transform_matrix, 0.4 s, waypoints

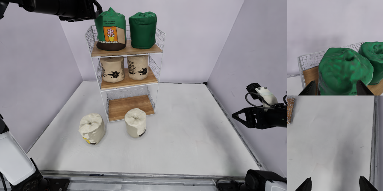R 205 -379 250, 68 16 -72, 22 -98 0, 66. L 387 187 553, 94 -29 -19, -27 -95 14, 59. Camera -87 6 590, 76 0 -66, 2 -100 2
right matrix: 0.701 0.218 0.678 0.205 0.154 -0.976 0.155 -0.379 0.696 -0.005 -0.718 0.250; gripper: 0.066
left matrix: 0.223 -0.271 0.937 0.387 0.076 -0.953 -0.293 0.187 0.972 0.136 -0.192 0.553; gripper: 0.059

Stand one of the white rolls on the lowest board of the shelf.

right matrix: 0.702 0.219 0.678 0.205 0.154 -0.976 0.156 -0.379 0.696 -0.005 -0.718 0.250
left matrix: 0.219 -0.283 0.934 0.374 0.070 -0.950 -0.305 0.192 0.973 0.132 -0.189 0.559
